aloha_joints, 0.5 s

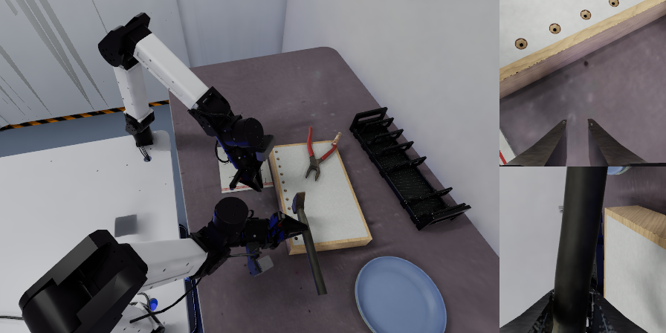R joints 34 88 27 48 39 103, 377 -175 135, 97 -9 -20, -19 10 -98, 21. L joints -43 101 67 -20 5 -11, 319 -16 81, 35 -46 -82, -59 -79 19, 12. Camera 209 -374 719, 13 55 -82, 97 -23 0
[-0.756, 1.771, 1.177, -0.351, 0.079, -0.184, 0.14, 0.587, 1.541, 0.476, 0.832, 0.676, 1.790, 0.24]

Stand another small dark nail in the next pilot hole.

[-0.711, 1.830, 1.363, -0.829, 0.082, -0.340, 0.14, 0.589, 1.543, 0.476, 0.831, 0.681, 1.790, 0.00]
